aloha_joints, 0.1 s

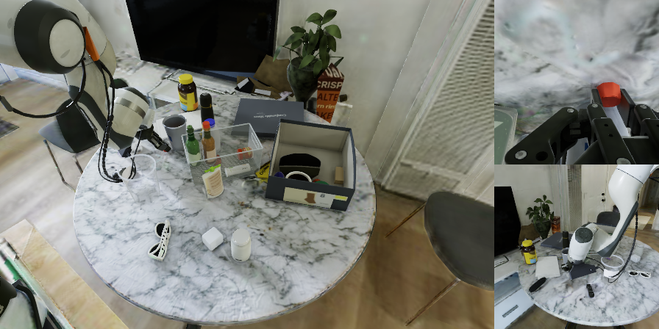R joints 17 51 9 -101 -87 155 120, 611 279 18, 48 -14 -87, 29 96 0, 24. Camera 144 -467 731, 57 43 -70, 61 -79 2
[0.303, 0.892, 0.160, -1.760, -1.520, 2.699, 2.087, 0.27]

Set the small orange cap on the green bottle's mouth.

[0.289, 0.716, 0.190, -1.921, -1.466, 2.681, 2.057, 0.00]
